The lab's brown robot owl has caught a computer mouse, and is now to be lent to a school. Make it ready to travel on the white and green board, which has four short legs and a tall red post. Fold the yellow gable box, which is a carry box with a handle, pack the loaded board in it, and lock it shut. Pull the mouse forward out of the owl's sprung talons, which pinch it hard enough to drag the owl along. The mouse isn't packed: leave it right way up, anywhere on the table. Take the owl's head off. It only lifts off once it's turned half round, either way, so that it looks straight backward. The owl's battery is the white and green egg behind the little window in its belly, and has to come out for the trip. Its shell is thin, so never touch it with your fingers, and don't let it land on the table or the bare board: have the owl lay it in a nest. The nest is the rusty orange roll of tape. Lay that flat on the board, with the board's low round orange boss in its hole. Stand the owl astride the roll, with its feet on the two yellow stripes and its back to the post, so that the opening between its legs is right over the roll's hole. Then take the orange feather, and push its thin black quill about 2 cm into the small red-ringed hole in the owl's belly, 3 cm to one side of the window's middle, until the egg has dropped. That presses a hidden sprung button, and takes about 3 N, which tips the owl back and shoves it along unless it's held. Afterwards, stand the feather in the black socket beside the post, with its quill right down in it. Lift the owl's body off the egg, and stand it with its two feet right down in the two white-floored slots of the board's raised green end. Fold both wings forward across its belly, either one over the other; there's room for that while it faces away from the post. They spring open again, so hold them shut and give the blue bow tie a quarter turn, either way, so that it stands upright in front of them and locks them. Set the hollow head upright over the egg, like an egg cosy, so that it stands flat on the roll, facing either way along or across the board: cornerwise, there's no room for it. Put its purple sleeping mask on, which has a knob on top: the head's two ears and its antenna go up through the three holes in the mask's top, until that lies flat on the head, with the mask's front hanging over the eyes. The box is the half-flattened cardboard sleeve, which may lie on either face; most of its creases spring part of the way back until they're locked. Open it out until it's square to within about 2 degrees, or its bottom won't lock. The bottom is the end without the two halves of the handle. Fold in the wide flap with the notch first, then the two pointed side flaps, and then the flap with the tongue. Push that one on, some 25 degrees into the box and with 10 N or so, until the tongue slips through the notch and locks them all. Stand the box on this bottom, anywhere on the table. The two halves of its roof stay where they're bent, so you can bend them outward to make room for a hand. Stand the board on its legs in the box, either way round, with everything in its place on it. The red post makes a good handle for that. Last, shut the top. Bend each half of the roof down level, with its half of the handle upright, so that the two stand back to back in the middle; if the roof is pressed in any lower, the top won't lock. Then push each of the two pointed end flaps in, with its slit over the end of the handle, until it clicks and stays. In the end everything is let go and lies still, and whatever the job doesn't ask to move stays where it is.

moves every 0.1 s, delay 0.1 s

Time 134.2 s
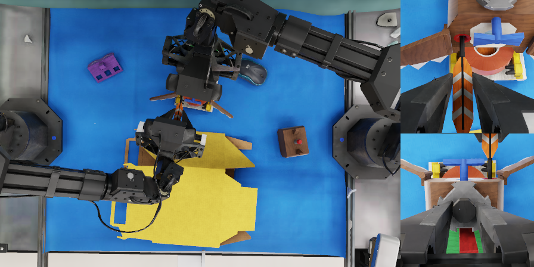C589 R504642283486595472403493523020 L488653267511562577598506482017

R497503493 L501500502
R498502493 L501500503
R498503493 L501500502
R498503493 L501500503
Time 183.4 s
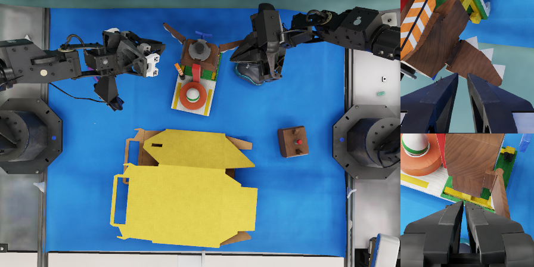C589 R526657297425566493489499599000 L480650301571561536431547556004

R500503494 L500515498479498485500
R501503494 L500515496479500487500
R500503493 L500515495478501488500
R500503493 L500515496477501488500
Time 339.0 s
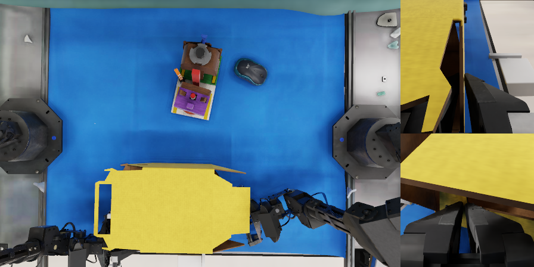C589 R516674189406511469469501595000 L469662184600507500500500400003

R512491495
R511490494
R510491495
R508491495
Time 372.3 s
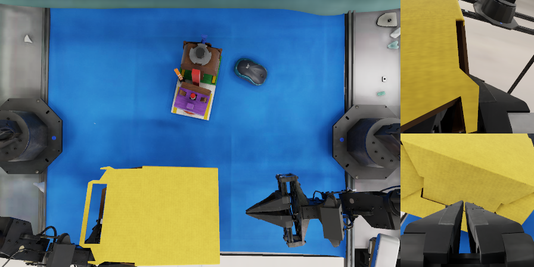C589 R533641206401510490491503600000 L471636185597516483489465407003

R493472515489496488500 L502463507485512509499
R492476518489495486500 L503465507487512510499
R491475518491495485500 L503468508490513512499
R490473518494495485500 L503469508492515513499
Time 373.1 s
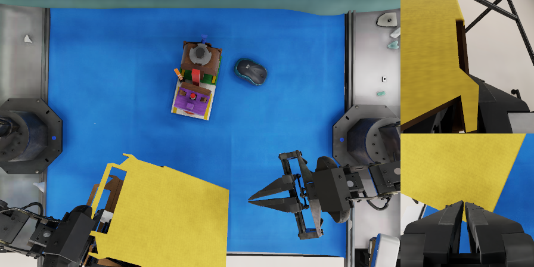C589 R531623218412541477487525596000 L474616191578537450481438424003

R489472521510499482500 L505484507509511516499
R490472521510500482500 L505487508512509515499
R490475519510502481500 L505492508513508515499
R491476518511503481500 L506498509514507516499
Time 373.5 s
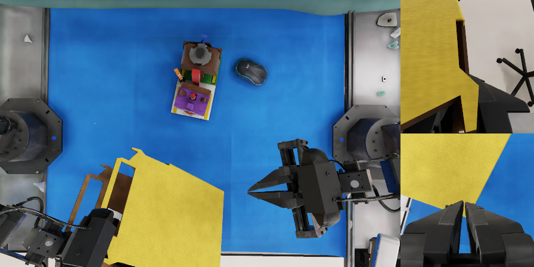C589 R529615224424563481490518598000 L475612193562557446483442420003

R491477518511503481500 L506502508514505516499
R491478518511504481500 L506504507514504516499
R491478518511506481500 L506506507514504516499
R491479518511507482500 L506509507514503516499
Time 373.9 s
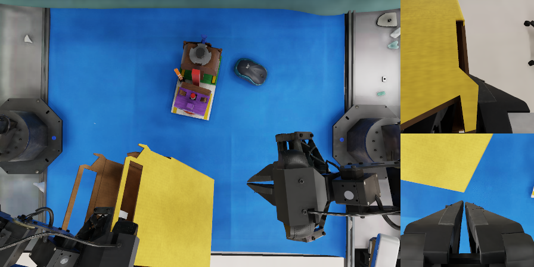C589 R528608229442581492497507600000 L476614195544577454488454412003

R492484512508504489500 L505512508514502516499
R494490506504502496500 L505516508514502517499
R495493502 L504519506514502517499
R495494500 L504520506513501517499
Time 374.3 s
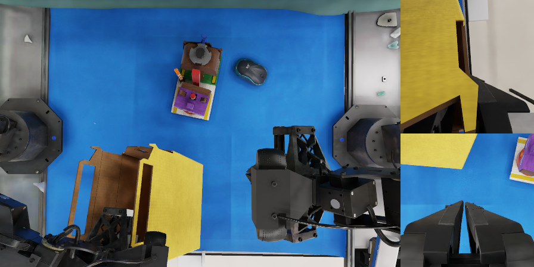C589 R527605233452588502502499600000 L477620197526591467493468405003

R495494500 L503521504512501516499
R495495500 L502518503511501513499
R495495499 L502514502509500511499
R495495500 L501507500505500507499
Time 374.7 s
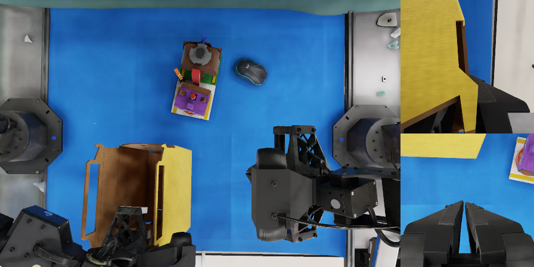C589 R527605233452588502502499600000 L478628198508598481497482402003

R495495499 L501505500504500505499
R495495499 L502504500503500505499
R495494500 L501505500504500505499
R495495499 L501505500504500505499
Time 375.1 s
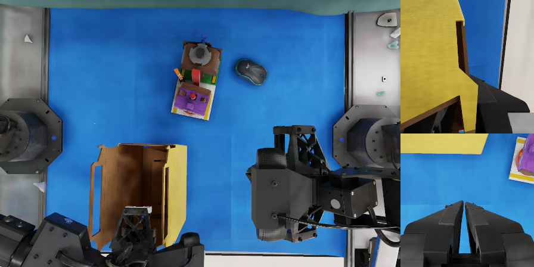C589 R527605233452588502502499600000 L478632199500599487498487401003

R495495499 L501505500504500505499
R495494499 L501504500503501505499
R495495499 L501501500502500504499
R495495500 L501499499
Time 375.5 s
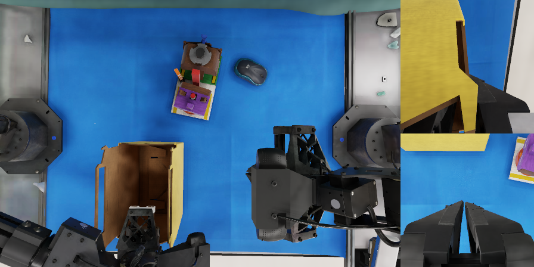C589 R527605233452588502502499600000 L478635199494599492498492400003

R495495499 L501497500
R495495499 L501496500
R495495499 L501496499
R495495499 L501496499
R495495499 L501496500
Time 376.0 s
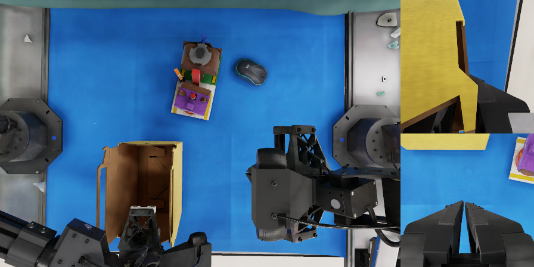C589 R526605233452588502502499600000 L478636199493599493498492400003

R497496500 L501496500
R498497500 L501496499
R499498500 L501496499
L501496499
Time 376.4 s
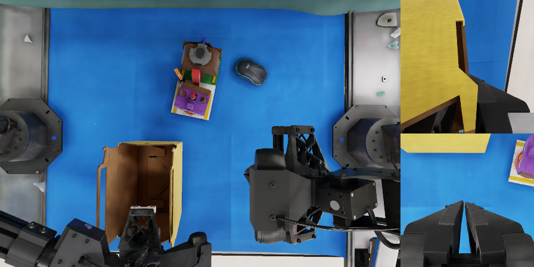C589 R526604233452588502502499600000 L478636199493599493498492400003

L501496499
L500495500
L501495500
L500495500
L501495500
L500496499
L500501499
L501505500
L500505500
L498507500
L498508501
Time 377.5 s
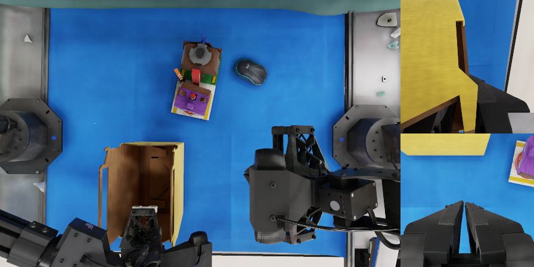C589 R526603233452588502502499600000 L478637199494599492499492400003

L498508500
L498509500
L498509500
L499508501
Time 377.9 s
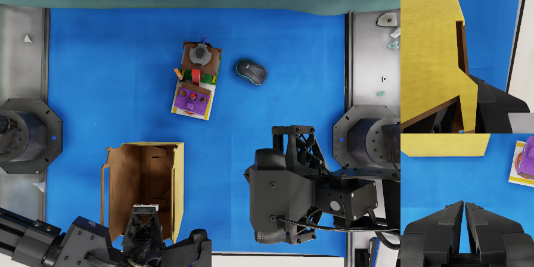C589 R526603233452588502502499600000 L479640199494599492499492400003

L497508501
L497507501
L497507501
L497506501
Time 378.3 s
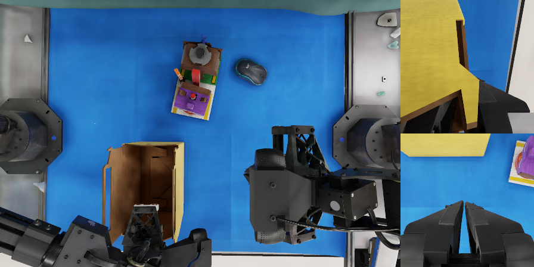C589 R526603233452588502502499600000 L479640199495600492499492400003

L497506501
L497507501
L497506501
L497506501
L497506501
L497506501
L497506501
L497506501
L497506501
L497506501
R489499501500500498500 L497506501501501502529
R478500502500500496500 L497507501501501502529
R472500503500500495500 L498489502501501501521
R472499505499501495500 L499471504
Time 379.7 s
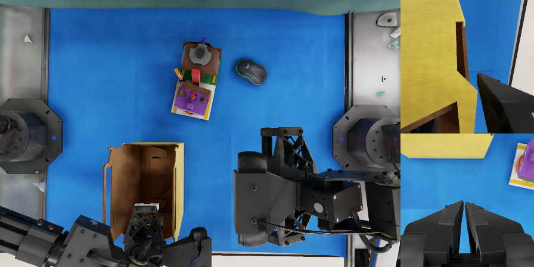C589 R521604233455589502502498600000 L478641199494600492499492400028

R480498504499501496500 L501470504
R480498503499500497500 L502463504
R478498504500500496500 L501456506499500497500
R481497504 L501458506499499496500
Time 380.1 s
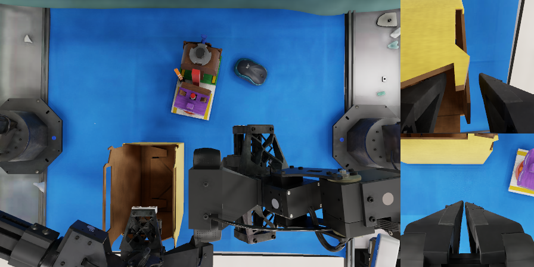C589 R513604233460591502501498600000 L478634199492599494498494400030

R479497505500501496500 L495460512501499490490
R475496505499500496500 L488462517503498483490
R482497505 L482466520504498479484
R492497504 L478472518504499478489
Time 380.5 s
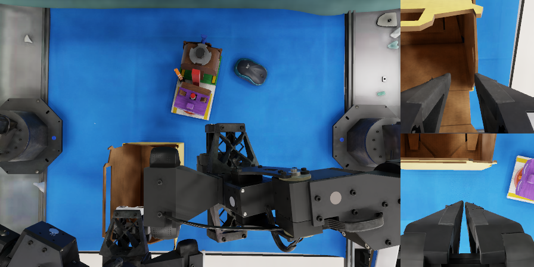C589 R505604234465594502501498600000 L476622204505600496499496400019

R499495503 L478476518505500478484
R500496501 L478478519505499479489
R486497501 L486486514504499486500
R471499502500501499500 L493494508502500494500
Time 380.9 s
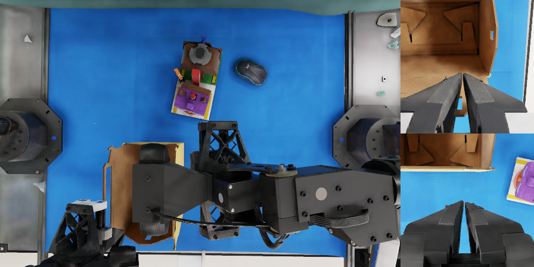C589 R503604234466594502501499600000 L469613209530595501499502400000

R473500502 L498500504
R472503504 L500501503
R468505503500500499500 L500500502
R478516504 L500500502
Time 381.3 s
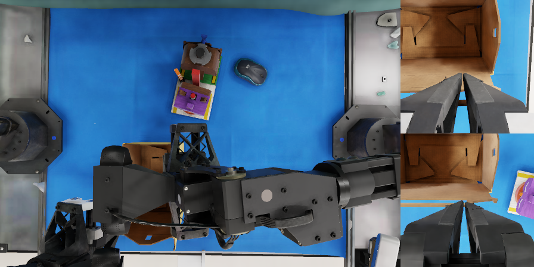C589 R492606234468595502501498600000 L468612210533594502498502400000

R492524503 L500500503
R501525503 L499511503
R505526503 L497522502
R508520503 L497529502
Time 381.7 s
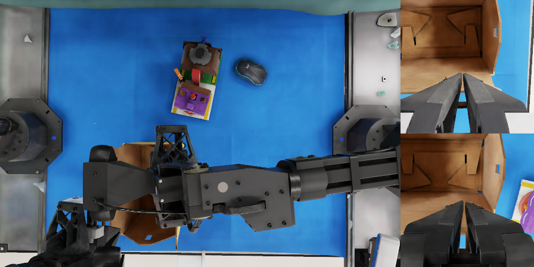C589 R487618234471596502501498600000 L467614210533594502498502400000

R509517503499501503500 L497531503
R513512503499501503500 L492526502
R517510502 L487521501
R521501503 L482513501
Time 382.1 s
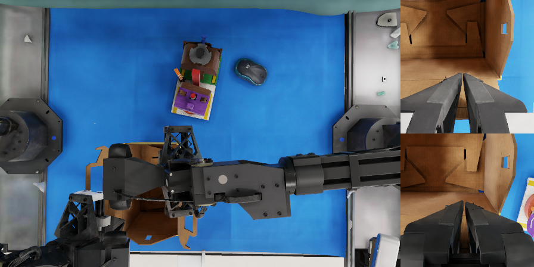C589 R490628234470596502501498600000 L466624210533594502499503400000

R523496502 L480509501
R524493501 L479506501
R525493500 L478506501
R518492500 L486504501
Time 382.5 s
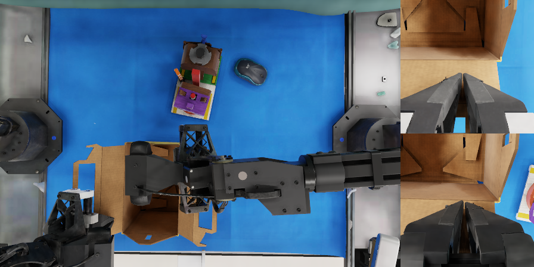C589 R496631235470595502501498600000 L459627210533594502499502400000

R511492499 L494502501
R506476499499500503500 L498486502501499499500
R505459499499500504500 L499469503
R502448500500500505500 L500455501501499497500
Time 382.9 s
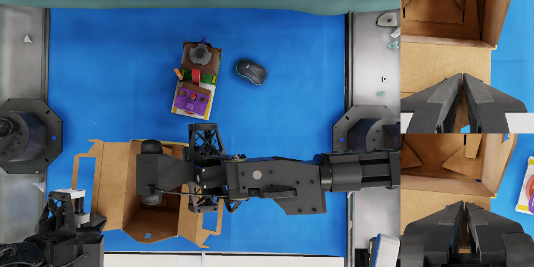C589 R499628235469595502502498600000 L456625211533594502499503400000

R500442499500500505500 L501450500500499497500
R500458499500500504500 L501466500
R501475499500500503500 L501483500
R501488499 L502494500
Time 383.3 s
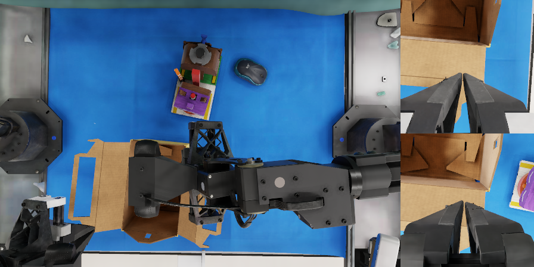C589 R500615235467594502502498600000 L456612211536593502500502400000

R500490499 L501496500
R500492499 L501496500
R501493499 L502497500
R501493499 L501497500
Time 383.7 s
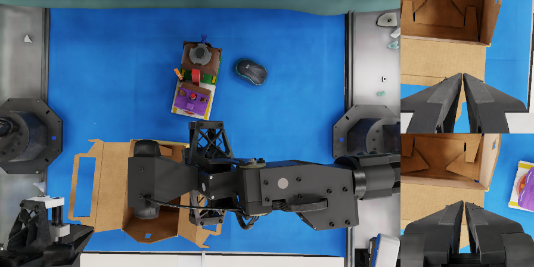C589 R500614235466594502502498600000 L456612211536593502500502400000

R501493499 L502497500
R500494499 L502497500
R500494499 L502497500
R501495499 L501497500
R501495499 L502497500
R500494498 L502497500
R500494499 L502497500
R501495499 L502496500
R501495499 L502497500
R500494499 L501498500
R501495499 L501498500
R501495498
R500494499
R500494499
R501495499 L501498500
R501495499
R500494499
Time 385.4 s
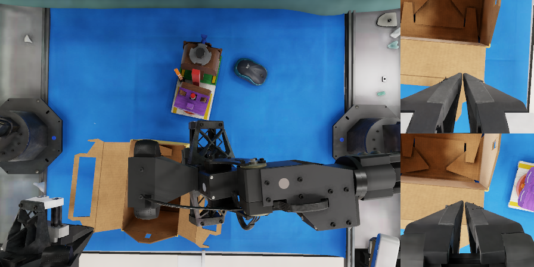C589 R500614235466594502502498600000 L456611211536593502500502400000

R501494499
R501495499
R500494499
R500494499
R500494499
R501495499
R501495499
R500494499
R508493497499498506519 L500485501497499497514
R516493496498496511519 L501470502493498494506
R521494495498495514514 L500459504490497492500
R522496494498495514520 L501456506489496491500
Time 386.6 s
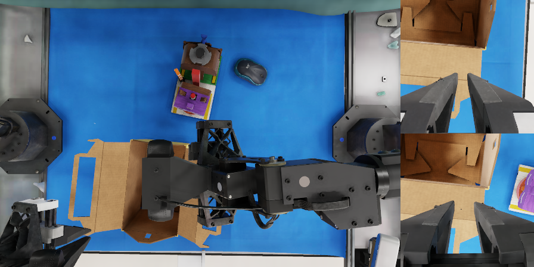C589 R503612235459591501500499600018 L456605210540592499501499400006

R522499494498495514519 L502455508489495492500
R522499494498495514511 L503456509490494492505
R522500494498496514519 L503457511490493492507
R521501494498496513518 L504458514490492492506
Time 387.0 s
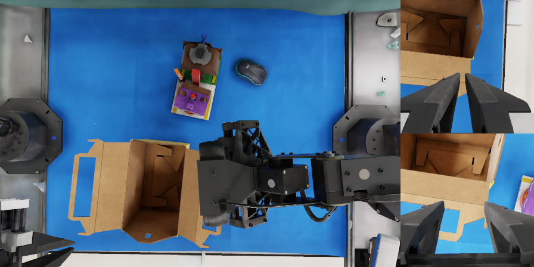C589 R510611234444582497495501600041 L457590212549587490504487401005

R520502493498496513510 L504458515489491492500
R520503494498497513512 L505460519489490493505
R520503494499497514511 L506461522490489493505
R520504494499497513506 L507463524491488494500
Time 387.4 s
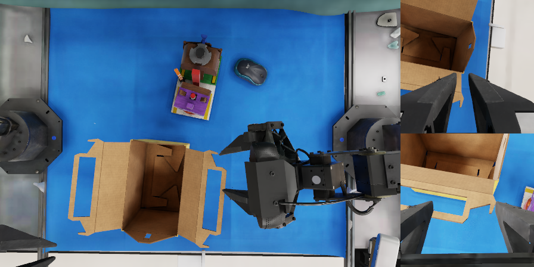C589 R518610233430571493492502600061 L458576218558580486511475404011

R520505494499497514500 L507467527491486495505
R520505494498497514500 L508471531492485496505
R517505495499497512500 L507477530493486497500
R518506495499497513500 L507482533494485498506
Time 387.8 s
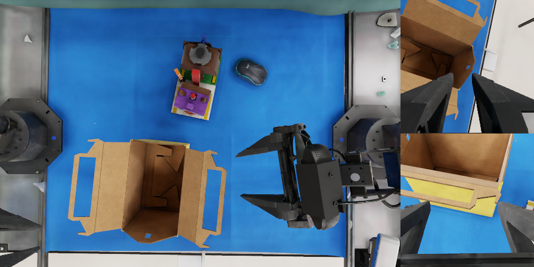C589 R525609232418557490489501599064 L460565227565575488524465409017

R520506494499497514500 L506486537494483499505
R517506495498498512500 L505491531495485499500
R509507496499498506500 L504495533495484501506
R502509498 L503499536495483502506
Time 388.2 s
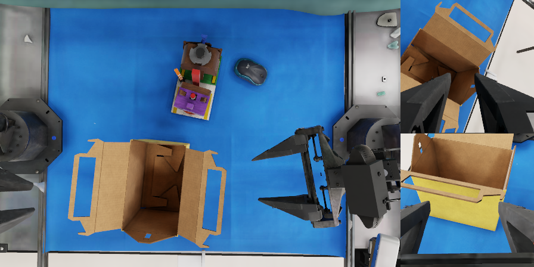C589 R532608230410542487485500599064 L461560239567574495539459417022

R499510499 L503501532496485502500
R499510499 L503505533496485503505
R498510500 L503508535495484504505
R498511500 L503508530496486504500
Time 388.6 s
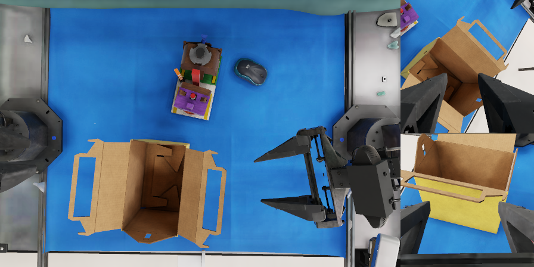C589 R532608230410540486485500599064 L461561250566575504553457427029

R498511500 L506512529496486506505
R498510500 L509517530495485508505
R498511500500500497500 L509516527496487507500
R498511500500501497500 L512518526496488507500
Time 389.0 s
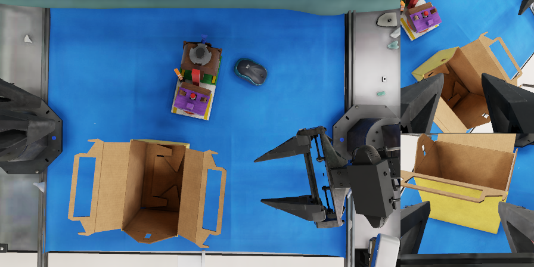C589 R532608230410540486485501599064 L462565261559580512568459439035

R498510500 L516521525495489508500
R498510500 L518523526495488509500
R499511499501499497500 L520526525495489509500
R498511498 L522526523495490509500
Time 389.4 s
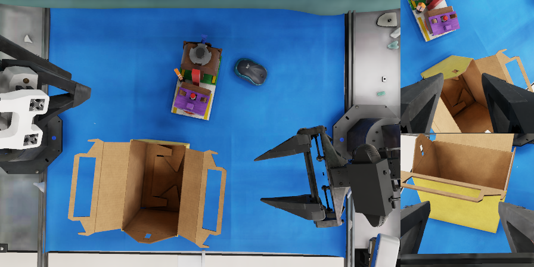C589 R532608230410540486486501599064 L467572269549586515579464450035

R498510499 L523527523495491509500
R498510500 L524527522495492509500
R498510499 L524528520495493508500
R498509500 L524528519495493508500
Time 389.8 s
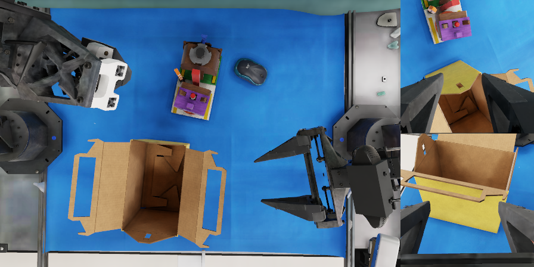C589 R532608230410541486485501599064 L476582276537592515587471459035

R498510500 L524528519495493507500
R498510500 L523528518495493507500
R498510500 L523527518496494507500
R498510500 L521529517496494507500
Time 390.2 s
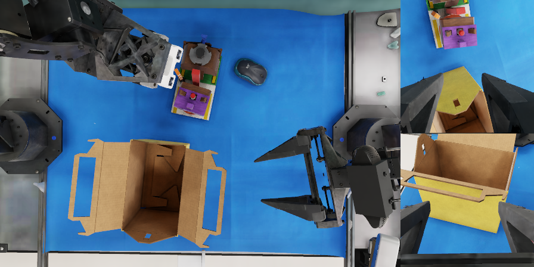C589 R532608230410541486485500599064 L485593281527596512592479466035

R498510500 L519531516495494507500
R498510500 L517531515495494507500
R498510500 L515532514495495507500
R498510500 L514532513496495507500
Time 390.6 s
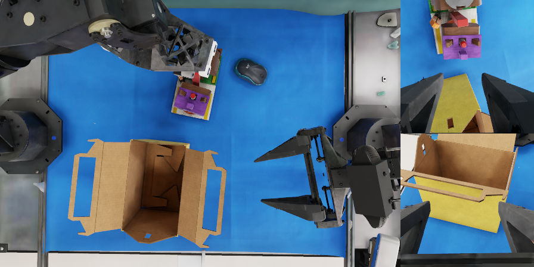C589 R532608230410541486485501599064 L492605286516598508595487471035

R498510500 L513532511496495507500
R498510500 L510533510496495507500
R498509500 L507532508495496507500
R498510500 L505527508496496506500
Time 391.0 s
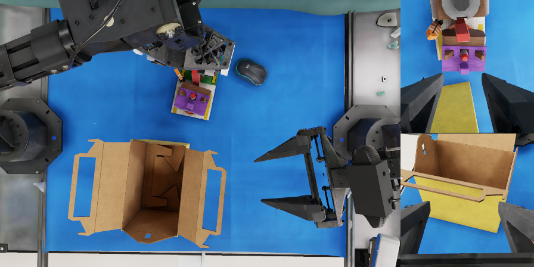C589 R532608230410541486485501599064 L497619288505600504597496475035

R498509500 L503520506497496505500
R498510500 L501514505498496502500
R498510500 L500510504499497500500
R498510500 L499507504
